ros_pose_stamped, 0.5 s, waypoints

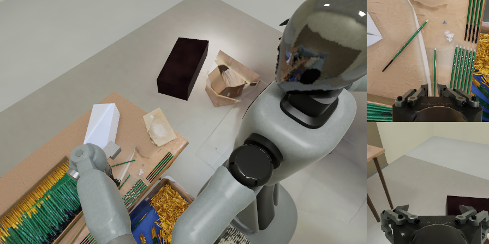R 304 -559 412, 71 40 -57, 50 -87 1, 101. L 343 449 250, 2 -2 -100, -98 -22 -1, 20. Camera -23 452 1163, 36 -37 -86, -72 -69 0
right_pose: {position: {x: 0.3039, y: -0.5591, z: 0.4123}, orientation: {x: -0.857, y: -0.231, z: -0.446, w: 0.116}}
right_gripper: {position: 0.1010}
left_pose: {position: {x: 0.3434, y: 0.4486, z: 0.2499}, orientation: {x: 0.780, y: -0.626, z: 0.014, w: 0.003}}
left_gripper: {position: 0.0198}

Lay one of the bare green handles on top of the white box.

left_pose: {position: {x: 0.3392, y: 0.4448, z: 0.2224}, orientation: {x: 0.777, y: -0.629, z: 0.001, w: 0.001}}
left_gripper: {position: 0.0190}
